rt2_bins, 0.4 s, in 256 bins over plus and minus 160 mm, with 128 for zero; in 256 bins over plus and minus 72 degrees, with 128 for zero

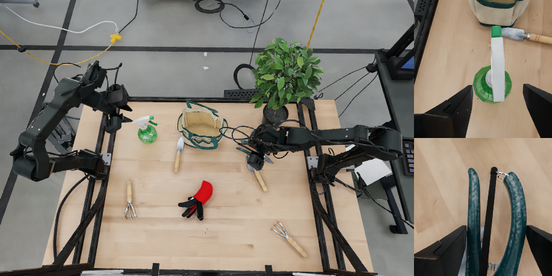R 99 -183 61, 23 44 -87, 89 -45 1, 52. L 176 309 200, 8 -56 -82, -99 -17 2, 44. Camera -291 4 1015, 42 1 -91, 1 -100 0

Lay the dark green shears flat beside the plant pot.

0 151 95 119 131 127 103 220 128 128 128 128 128 128 114
